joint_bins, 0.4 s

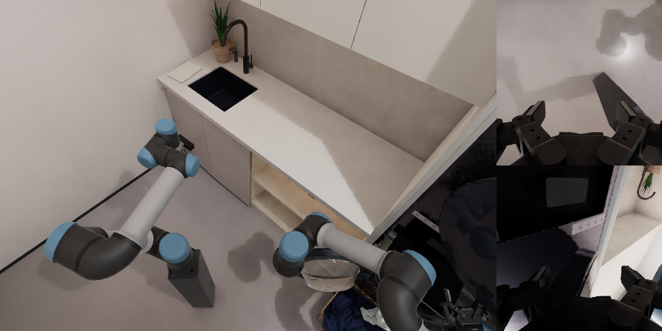R joints -319 -33 46 14 -55 -26, -203 -799 1076, 93 5 37, 1 99 -14, 85. L joints -204 -116 116 -89 -89 17, 326 255 1067, -2 2 -100, -66 -75 0, 85. Camera -414 -53 2114, 59 -1 -81, -1 -100 0

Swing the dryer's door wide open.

129 129 126 129 129 128 255 128 128 128 128 128 128 255
